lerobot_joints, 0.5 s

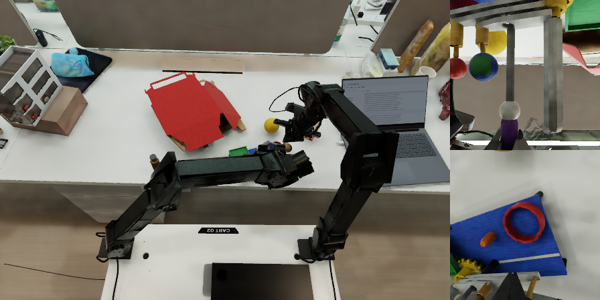R joints 5 101 81 -64 -19 11, 339 -217 103, 3 33 -94, -10 -94 -33, 0. L joints -74 130 114 -46 -59 122, 285 -144 160, 88 0 -48, 0 100 0, 12. Camera -177 4 869, 53 -1 -85, 0 -100 2
{"right_j1.pos": 5.0, "right_j2.pos": 101.5, "right_j3.pos": 80.8, "right_j4.pos": -64.0, "right_j5.pos": -19.3, "right_j6.pos": 11.4, "right_grip.pos": 0, "left_j1.pos": -73.5, "left_j2.pos": 129.9, "left_j3.pos": 113.5, "left_j4.pos": -46.5, "left_j5.pos": -58.8, "left_j6.pos": 121.8, "left_grip.pos": 13}

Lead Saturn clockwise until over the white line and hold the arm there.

{"right_j1.pos": 4.9, "right_j2.pos": 101.5, "right_j3.pos": 80.8, "right_j4.pos": -64.0, "right_j5.pos": -19.3, "right_j6.pos": 11.4, "right_grip.pos": 0, "left_j1.pos": -73.6, "left_j2.pos": 131.0, "left_j3.pos": 111.3, "left_j4.pos": -44.0, "left_j5.pos": -58.1, "left_j6.pos": 121.4, "left_grip.pos": 0}
